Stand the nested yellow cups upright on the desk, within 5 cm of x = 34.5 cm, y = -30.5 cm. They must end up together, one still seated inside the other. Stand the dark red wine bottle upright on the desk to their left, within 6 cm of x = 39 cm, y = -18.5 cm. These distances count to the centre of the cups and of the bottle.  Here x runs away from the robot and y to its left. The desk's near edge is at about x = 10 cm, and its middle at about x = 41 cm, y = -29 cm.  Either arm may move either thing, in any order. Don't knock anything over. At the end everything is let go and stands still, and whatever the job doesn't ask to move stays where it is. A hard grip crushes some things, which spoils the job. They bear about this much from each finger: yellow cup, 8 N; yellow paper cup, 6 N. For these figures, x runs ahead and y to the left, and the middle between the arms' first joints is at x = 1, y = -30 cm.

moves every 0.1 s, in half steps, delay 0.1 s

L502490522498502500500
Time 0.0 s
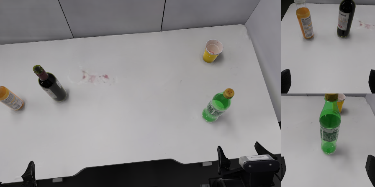C567 R570673280495551586600495509099 L412675267488557581599499516100

L502482544496502502500
L503470577496504502500
L503460599498506502500
L506458617498508500500
L505460625498508498500
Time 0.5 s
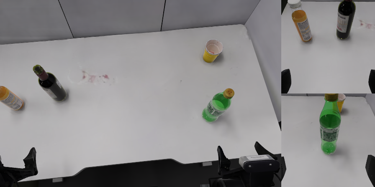C567 R570673280495551586600495509099 L412673278488563577599501514100

L507466629498508498500
L507472631498508498500
L508478633498508498500
L512482634496510498500
L519486630496512498500
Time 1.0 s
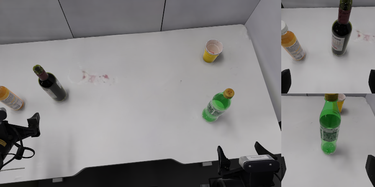C567 R570673280495551586600495509099 L413670304493568573600501509100

L521490626496512498500
L523494608498510498500
L522496592500508498500
L518494568502506498500
L516494552
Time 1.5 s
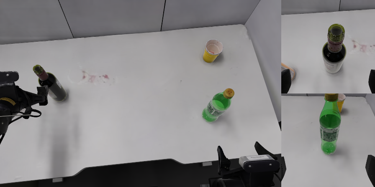C567 R570673280495551586600495509099 L416671326498573568600500503100

L511492533
L508490521
L505488512
L505488512
L505488510
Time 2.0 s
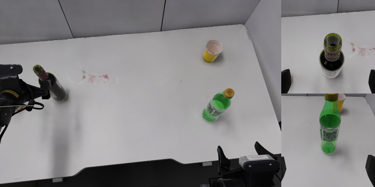C567 R570673280495551586600495509099 L417672330499573568600500502100

L505490510
L505490510
L505490510
L505490510
L505490510
L505490508
L503494506
L502498502
hold
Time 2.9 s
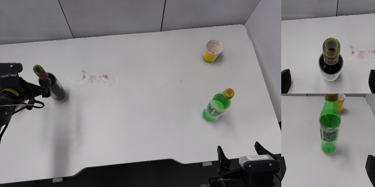C567 R570673280495551586600495509099 L417671331499572569600500501100

hold
L502516518
L503532538498502498500
L503548554
L503554562
L498536546
L499528538
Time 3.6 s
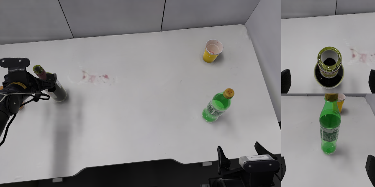C567 R570673280495551586600495509099 L418679339500573568600499501100

L501526536
L499522532
L500516524
L501506512502500502460
L501500506502500502460
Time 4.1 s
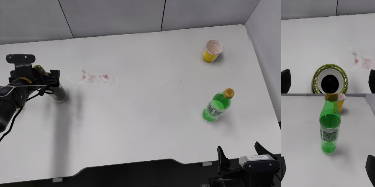C567 R570673280495551586600495509099 L418685345500573568600499501092

L500498502502500500460
L498498502502500500460
L498498500500502502460
L498500500500500502465
L498500500500500500471
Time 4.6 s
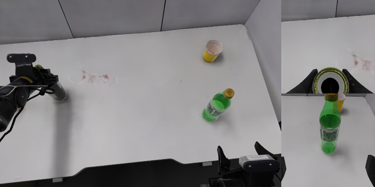C567 R570673280495551586600495509099 L418685346500572569600499501029

L498500500500500500471
L498500500500500502471
L498484502504500500490
L497470506506500501490
L499450510510500501490
L497432514512500501490
L499414516514500501490
L498396518518500502490
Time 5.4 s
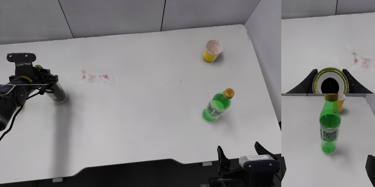C567 R570673280495551586600495509099 L418684345500575567600499501029

L498402520522500502490
L498414518522500502490
L499426516522500500490
L499432514520500500490
L499432514522500500490
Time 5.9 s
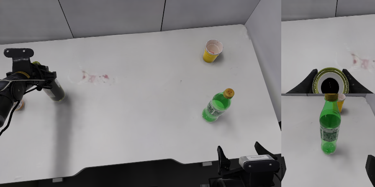C567 R570673280495551586600495509099 L418680346500575566600499501029

L497430516522500500490
L497430516522500500490
L497430516522500502490
L497430516522500502490
L497430516522500502490
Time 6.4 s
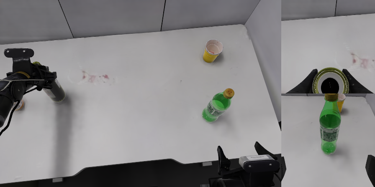C567 R570673280495551586600495509099 L418680346501576566600499500029

L515430513522506500490
L535430509522510500490
L562430503520518502490
L580432499518522500490
L560436499518516500490
L560436499518516498490
L568434500518518498490
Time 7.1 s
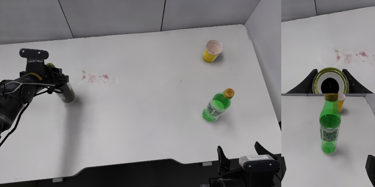C567 R570673280495551586600495509099 L431680344509576564599499488029

L577436497518522498490
L583438495516524497490
L585438497518524498490
L582438499518524498490
L574460502516520497490
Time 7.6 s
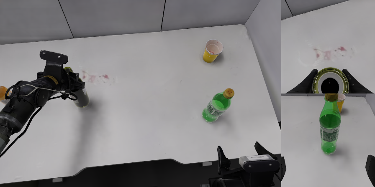C567 R570673280495551586600495509099 L447679340519577561596498473029

L560478507516516497490
L545488510516512497490
L529476515518508496490
L517474518518504496490
L508474519518502496490
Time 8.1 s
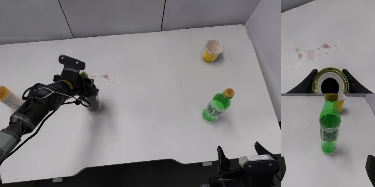C567 R570673280495551586600495509099 L457685338524578557593498464029

L509478517518502496490
L507484515516502495490
L505486512512502497490
L503492508510502499490
L503498506508500499490
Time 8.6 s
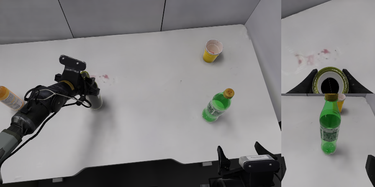C567 R570673280495551586600495509099 L457685340525575561593499463029

L503502506506500499490
L502504502
L500510500
L498510498
L498508498
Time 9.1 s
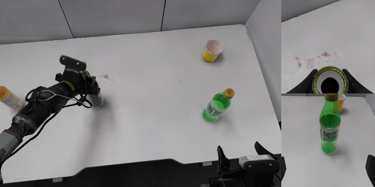C567 R570673280495551586600495509099 L458685341526573563593499463029

L498508496
L498508496
L498508496
L498510496
L498508496
L498508496
L498508496
L498508496
L498508496
L498508496
L498508496
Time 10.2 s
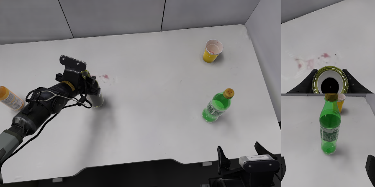C567 R570673280495551586600495509099 L458685341526572564593499463029

L498508496
L498508496498500502540
L498508496496500502540
L498506496496500502540
L498502498498500500536
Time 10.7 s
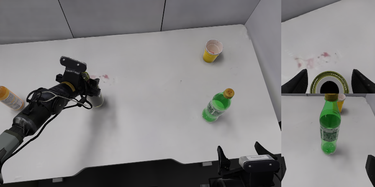C567 R570673280495551586600495509099 L458685340526572564593499463063

L498500498498500500520
L498500498498500502508
hold
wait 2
R512484519502508496500 L491478483
R527466538505516494500 L485460467
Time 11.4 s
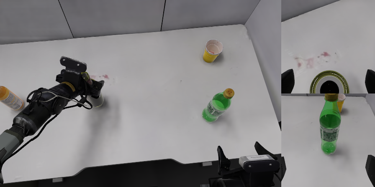C567 R570673280495551586600495509099 L458686340526573563593499463091

R544444566511524489500 L473432443502500500500
R557424585516530483500 L464418427
R564416600518530479500 L450422411502496500500
R565412610518526477500 L438428404502492500500
R560418620518520474500 L425446399502488500500
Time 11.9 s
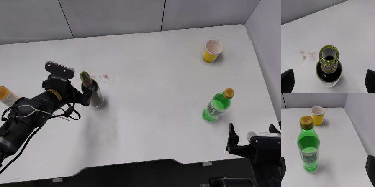C567 R579663295514546588599487492099 L452672328526571565593499463091

R557424625518516474500 L415458396504482500500
R551436631518510474500 L409472394504478500500
R544446634516504473500 L409480394506476499500
R536464640514496475500 L413490394506474499500
R530478643512490477500 L419496393506474499500
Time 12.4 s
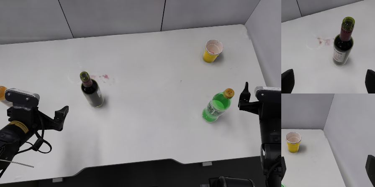C567 R589652321528534590594471482099 L435663306518567572597500475091

R521500644510484481500 L432502404504476500500
R516518642507478485500 L443506417502478500500
R508540635505474490500 L459506438502482500500
R505558629501470494500 L472510455500486500500
R498572614500466502500 L484508473500492500500
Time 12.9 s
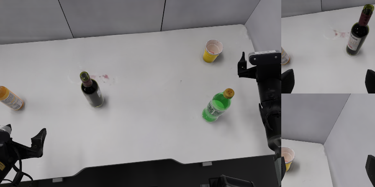C567 R593659351520531593592461493099 L423662289508563577600500490091

R491586604497462506500 L491504485
R485604585495460512500 L495502492
R484612573492460517500 L497502494
R479618554490462523500 L499502494
R476622540490462525500 L498502496
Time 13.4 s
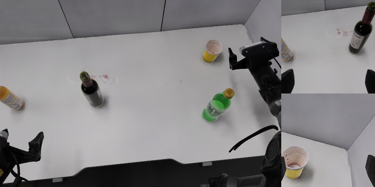C567 R591681369492536593593469520099 L422662287506563577600500493091

R474616522489464529500 L498502496
R475610508489466531500 L498502496
R478588498490472527500 L498502496
R480572494492476525500 L499502494
R486546495494484518500 L499502494
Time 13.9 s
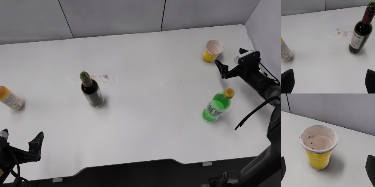C567 R585705372464541584590491543099 L422662287506563577600500493091

R490530495497488514500 L498502496
R498514498499494508500 L498502496
R502504500 L498502496
R504498502 L498502496
R504498502 L498502496
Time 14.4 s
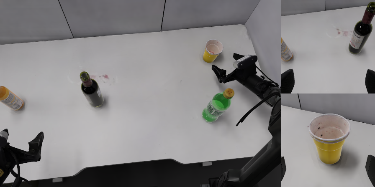C567 R583711371455540580587499549099 L422662287506563577600500493091

R504498502 L498502496
R506498503 L498502496
R504498502 L498502496
R506498503 L498502496
R504498502 L496502496
